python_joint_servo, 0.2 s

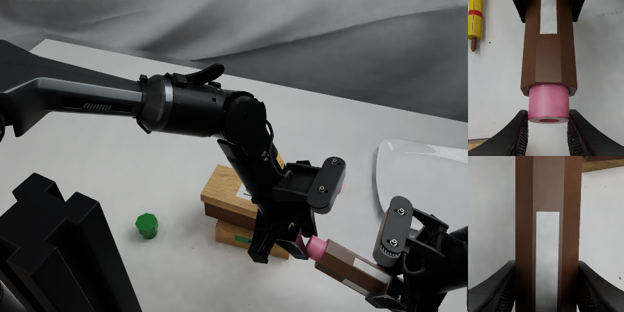R joints 2 78 -35 34 52 -101, 201 -192 115, 6 45 -89, 99 -14 0, 42. L joints -43 108 -74 -32 45 69, 217 -80 136, -4 -50 -87, -99 15 -4, 29. Camera -100 -86 616, 66 23 -72, 32 -95 0
right.servo_j([0.033, 1.364, -0.605, 0.592, 0.912, -1.758])
right.gripper.move(0.042)
left.servo_j([-0.742, 1.878, -1.296, -0.556, 0.785, 1.202])
left.gripper.move(0.029)

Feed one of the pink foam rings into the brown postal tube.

right.gripper.move(0.031)
left.servo_j([-0.753, 1.892, -1.314, -0.547, 0.789, 1.188])
left.gripper.move(0.019)
